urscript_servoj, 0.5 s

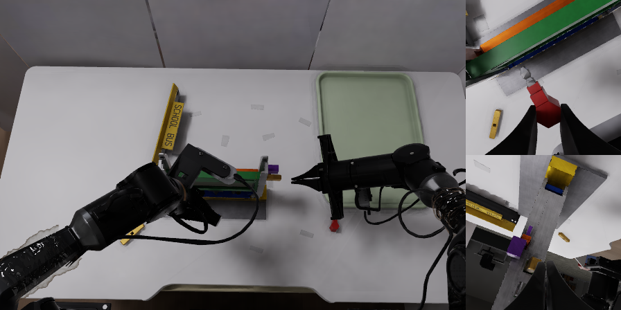R joints 0 97 -48 64 60 28, 287 -136 157, 8 78 -62, -93 -17 -33, 0. L joints -49 86 -65 8 60 -23, 231 85 202, 22 -10 -97, -48 -88 -2, 16. Camera 32 2 929, 37 0 -93, 2 -100 1
servoj([-0.0009, 1.6919, -0.8366, 1.1116, 1.0491, 0.4946]) # right
rq_move(255) # right
servoj([-0.8512, 1.5080, -1.1328, 0.1375, 1.0524, -0.4028]) # left
rq_move(213) # left

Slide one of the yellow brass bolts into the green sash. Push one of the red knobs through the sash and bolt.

servoj([0.0704, 1.7120, -0.8013, 1.2276, 0.9685, 0.6735]) # right
rq_move(255) # left
